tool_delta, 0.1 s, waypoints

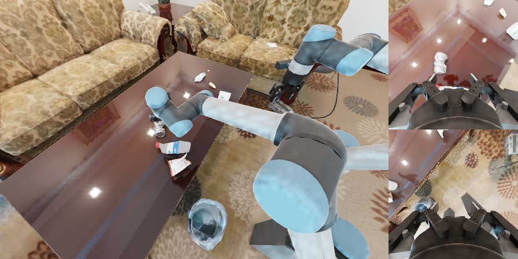R 417 486 553, -1 100 0, 96 1 27, 85. L -143 613 527, -5 91 41, 99 -3 17, 85. Camera 1297, 1 80 60, 100 -1 0

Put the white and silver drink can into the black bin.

R500500500 L501434596500510505500
